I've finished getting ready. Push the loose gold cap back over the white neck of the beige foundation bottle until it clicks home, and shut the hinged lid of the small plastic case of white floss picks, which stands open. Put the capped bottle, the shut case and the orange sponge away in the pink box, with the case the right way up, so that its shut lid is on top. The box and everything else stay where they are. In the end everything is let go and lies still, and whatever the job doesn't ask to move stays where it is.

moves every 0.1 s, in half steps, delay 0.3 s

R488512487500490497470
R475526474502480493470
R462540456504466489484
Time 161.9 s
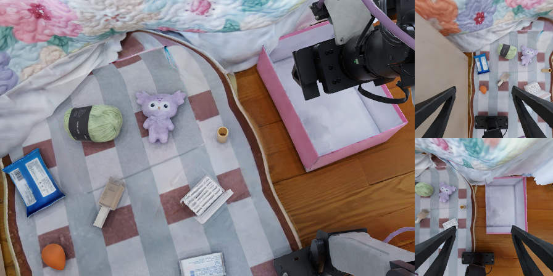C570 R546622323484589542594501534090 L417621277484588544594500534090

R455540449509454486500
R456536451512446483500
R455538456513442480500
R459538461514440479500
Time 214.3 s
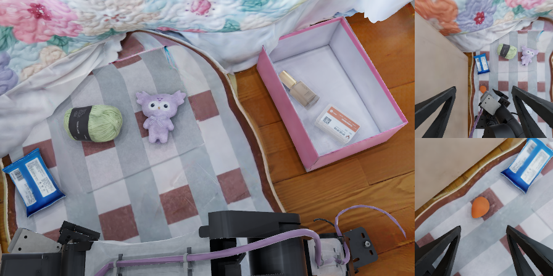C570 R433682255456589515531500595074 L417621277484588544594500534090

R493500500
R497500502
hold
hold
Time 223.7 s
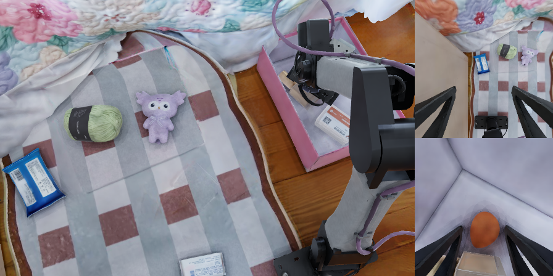C570 R570696357533586538578498437068 L417621277484588544594500534090

R494496499
R493470498
R493442498
R500398493502500509500
R505354494506504515500
R516324485512510523500
R529322469511516532500
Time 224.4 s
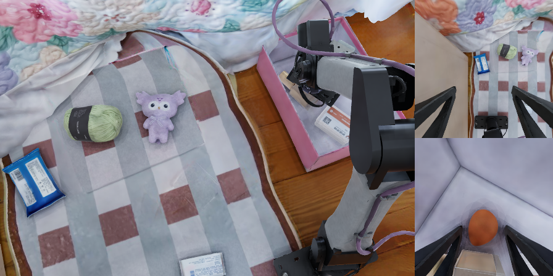C570 R570691356532587537578498437068 L417621277484588544594500534090

R537344445507518537500
R535364434504516539500
R530394430502512536500
R522412436501508532500
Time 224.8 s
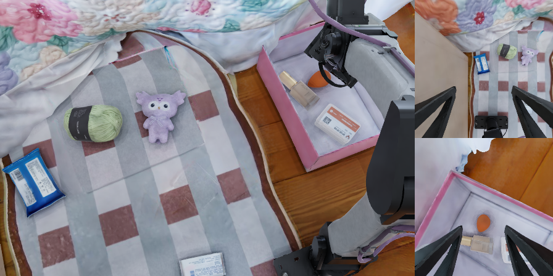C570 R577664355525587543571514431068 L417621277484588544594500534090

R515434444501502524500
R510448450502500519500
R499460466502496513500
R490466480503494508500
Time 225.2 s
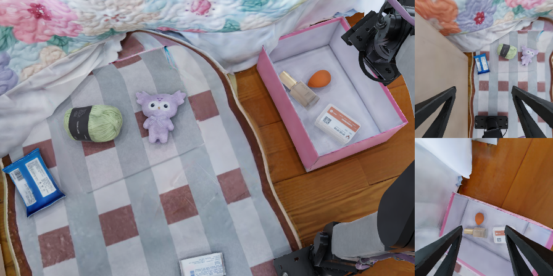C570 R584653348518589542563523426068 L417621277484588544594500534090

R486468491506494505500
R488468494507494502500
R489468496507494502500
R492468496507496502500
